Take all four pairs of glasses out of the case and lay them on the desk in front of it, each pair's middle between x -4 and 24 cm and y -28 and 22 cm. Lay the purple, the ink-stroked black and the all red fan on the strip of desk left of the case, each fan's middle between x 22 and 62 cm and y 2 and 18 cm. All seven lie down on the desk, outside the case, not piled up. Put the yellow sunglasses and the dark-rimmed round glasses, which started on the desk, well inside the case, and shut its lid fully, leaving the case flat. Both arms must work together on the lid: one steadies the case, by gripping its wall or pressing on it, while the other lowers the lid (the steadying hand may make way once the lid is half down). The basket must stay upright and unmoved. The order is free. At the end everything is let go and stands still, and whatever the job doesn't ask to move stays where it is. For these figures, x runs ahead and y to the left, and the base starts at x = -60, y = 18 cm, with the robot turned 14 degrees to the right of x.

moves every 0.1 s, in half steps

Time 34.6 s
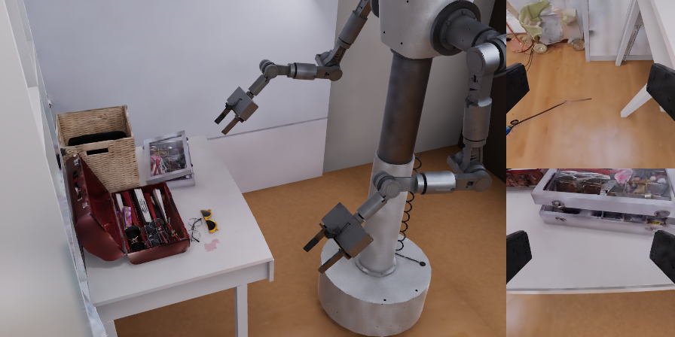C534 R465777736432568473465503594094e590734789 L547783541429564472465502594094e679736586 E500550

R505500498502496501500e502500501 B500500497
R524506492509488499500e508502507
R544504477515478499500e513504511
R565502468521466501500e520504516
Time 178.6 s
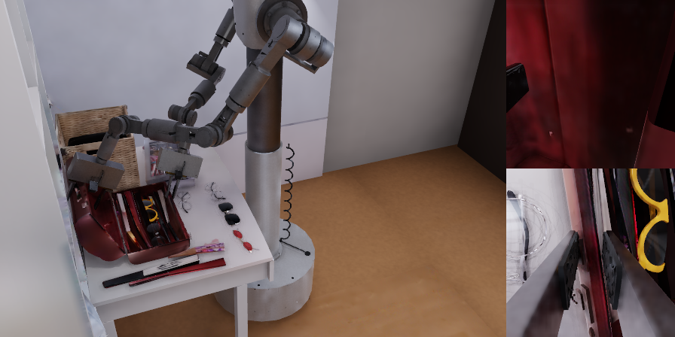C534 R418810656472585455410460481017e461725766 L352776603452586482420449470094e467705598 E500550

L534474512501500496500
L568446525503500490500
L581446529503500488500
L581450531503500488500
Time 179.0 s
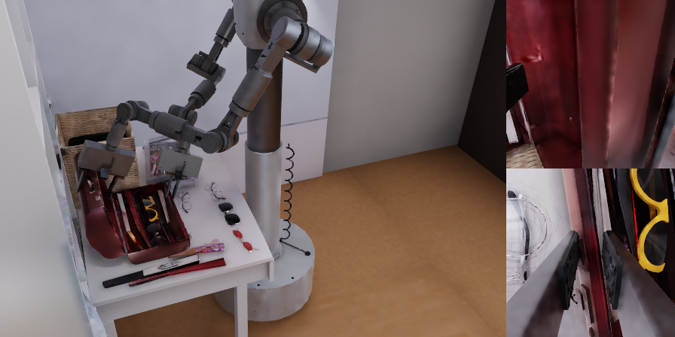C534 R419810656472585455410460481017e461725766 L365766608458589483417455468095e471709596 E500550

L561472521502500492500
L534488513
L526494509
L526494509501500498500
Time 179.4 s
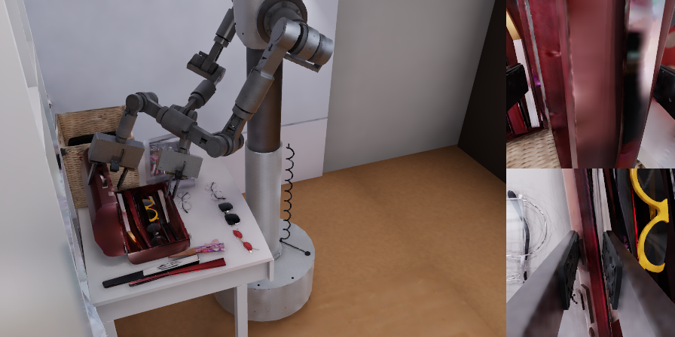C534 R419810656472585455410460481017e461725766 L373762611459590485416456468095e475712595 E500550

L526494509
L528494510
L528494510501502496500
L517496507
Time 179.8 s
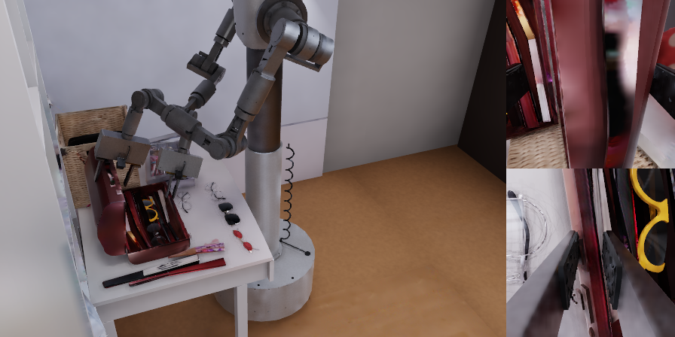C534 R419810656472585455410460481017e461725766 L377760613460590485415457468095e477714595 E500550

L517500507
L525500509
L528500510
L528500510
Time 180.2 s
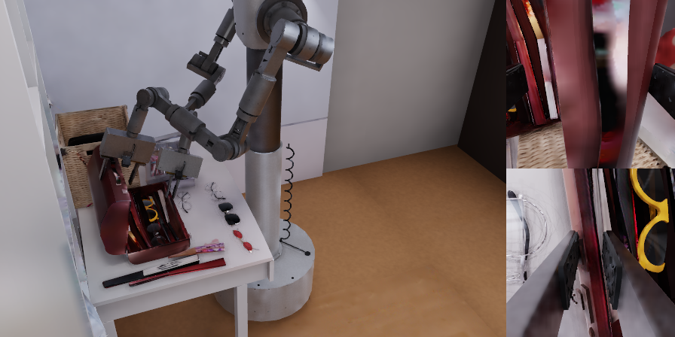C534 R419810656472585455410460481017e461725766 L382759615460591485415458468095e479716595 E500550

L528500510
L528500510
L528502510
L519502507
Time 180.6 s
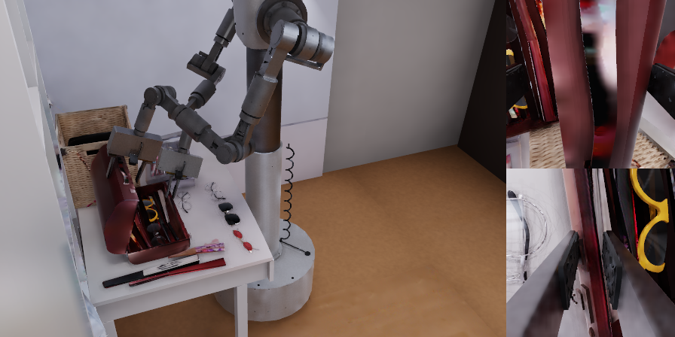C534 R419810656472585455410460481017e461725766 L387759617460591485415458468095e482718596 E500550

L517504507
L525504509
L530506510
L528508510
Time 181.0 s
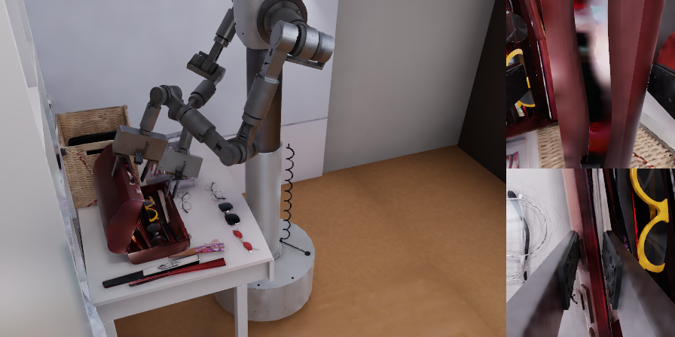C534 R419810656472585455410460481017e461725766 L391759619460591485415458468095e485720596 E500550

L528508510e525518515
L528506510e524518517
L526506509
L519506507
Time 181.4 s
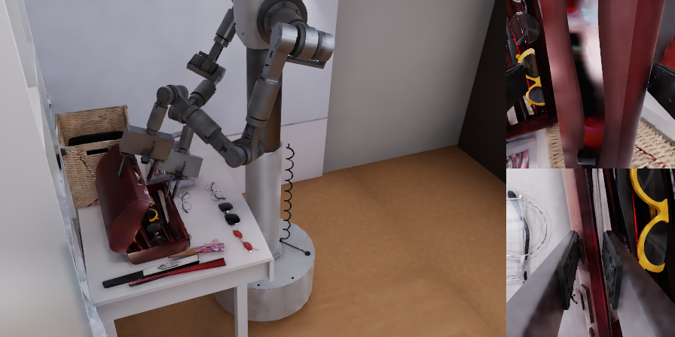C534 R419810656472585455410460481017e461725766 L397760621460591485415458468095e489723599 E500550

L517508507
L519508507
L519508507
L517508505500500500500
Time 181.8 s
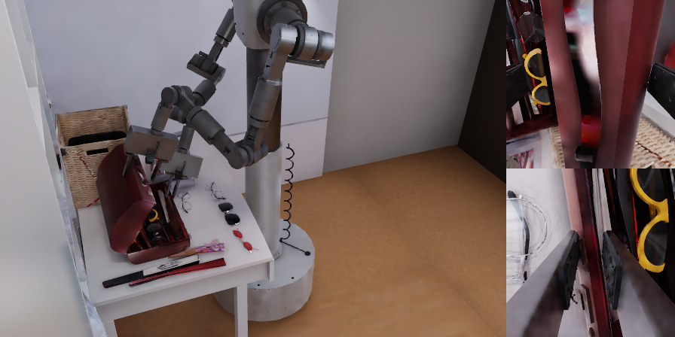C534 R419810656472585455410460481017e461725766 L400761622460590485415457468095e492725599 E500550

L515508504e519512514
L513506504e519512516
L513506506
L511506505
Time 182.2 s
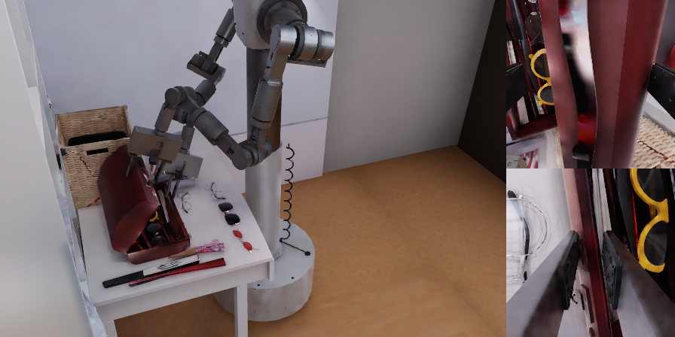C534 R419810656472585455410460481017e461725766 L403762623460591485415458468095e495726601 E500550

L509506505
L508504502
L508504502
L508504502
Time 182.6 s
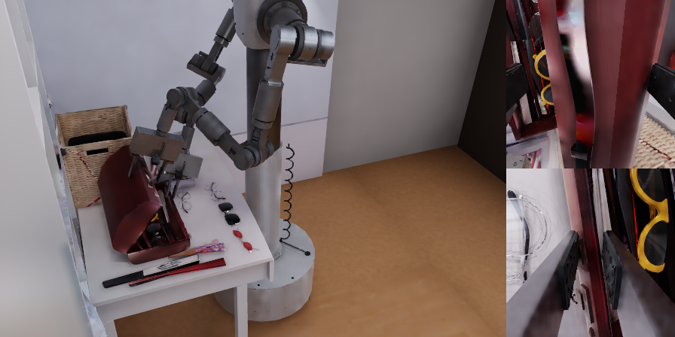C534 R419810656472585455410460481017e461725766 L404763623460591485415458468095e496727602 E500550

L508504502
L508504502
L508502502e511506511
L507502504e511506511
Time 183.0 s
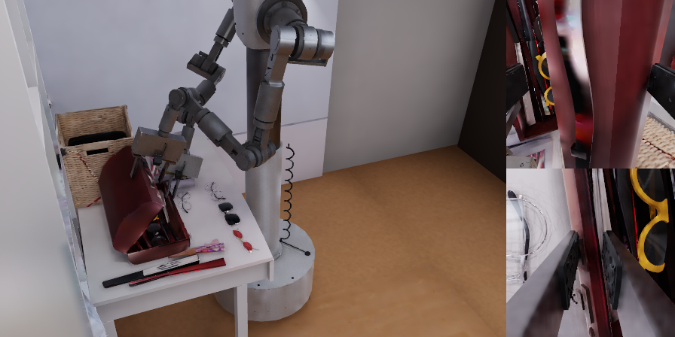C534 R419810656472585455410460481017e461725766 L406764624460591485415458469095e498728602 E500550

L507504504
L506504502
L506502502
L508502502
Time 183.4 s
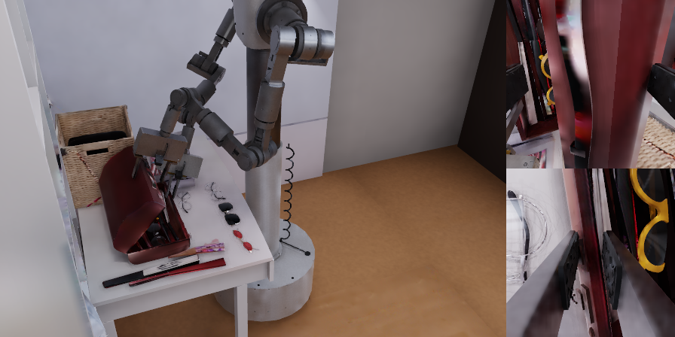C534 R419810656472585455410460481017e461725766 L407764624461591485415458468095e499729603 E500550

L504502501
hold
hold
hold
R505492505500500500524 L511506505
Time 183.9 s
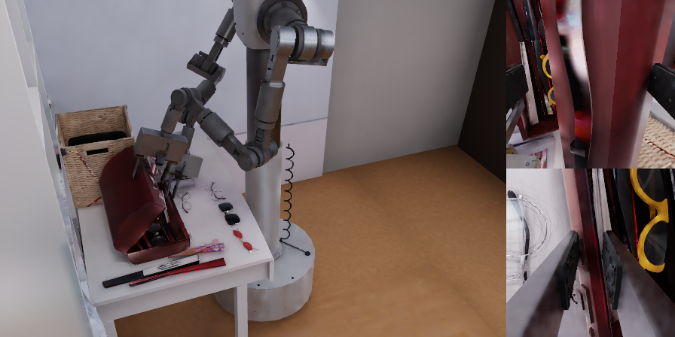C534 R418809656472585455410460481024e461725766 L408765625461591485415458468095e500729603 E500550

R508486508500500500524 L521512508
R509486511500500500509 L523514508
R509486511 L523514508
R509486511 L525514509
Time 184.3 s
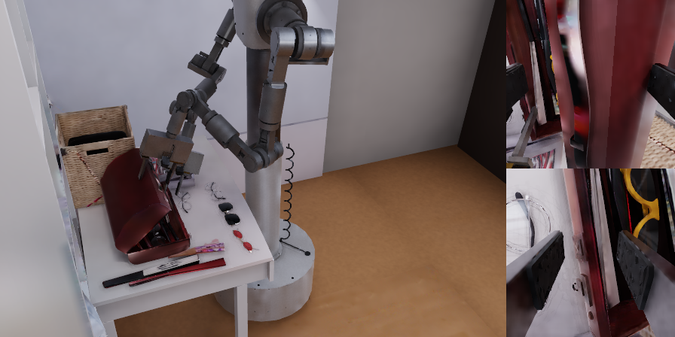C534 R420806658471585455410460482040e462727769 L413768626461591485415458468095e504731604 E500550

R513486512500498500510 L523516508e530514519
R517486515500498500510 L519516507e530512521
R517486515 L519516507
R517486515 L517516507
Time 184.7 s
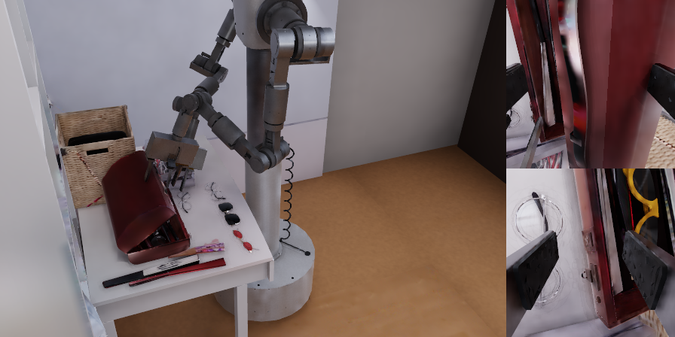C534 R423802661472585455410460481050e464729773 L417771628461591485415458468095e510733607 E500550

R519484516 L517516507
R519486516 L517516507
R519486516 L519516507e529510516
R519484516 L519516507e532510519
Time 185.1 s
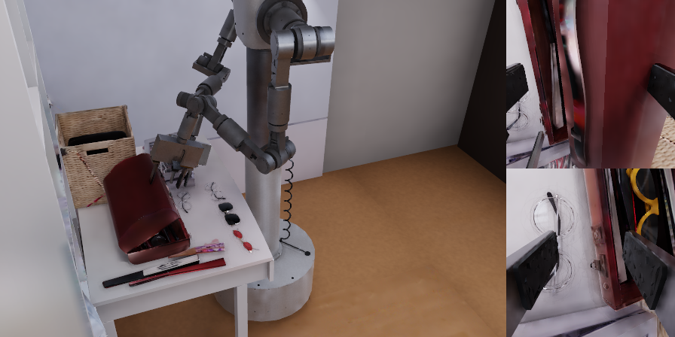C534 R427799664472585455410460481050e466731777 L421774629461591485415458469095e514735608 E500550

R512490510 L513510506
R511492511502500501540 L512512503
R515488513501500502540 L513518504
R519488514499500502525 L517522507
